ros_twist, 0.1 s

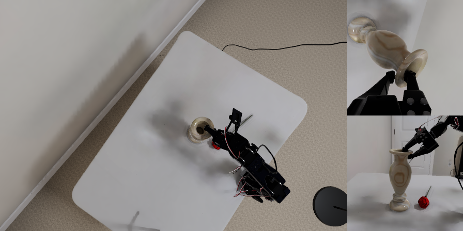R 246 -4 196, 74 -4 -67, 64 32 69, 13. Camera 261 136 975, 12 -12 -99, -74 -68 0

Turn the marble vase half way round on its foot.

twist: {linear: {x: -0.001, y: 0.012, z: -0.001}, angular: {x: 0.49, y: 0.16, z: -0.40}}
gripper: {position: 0.006}
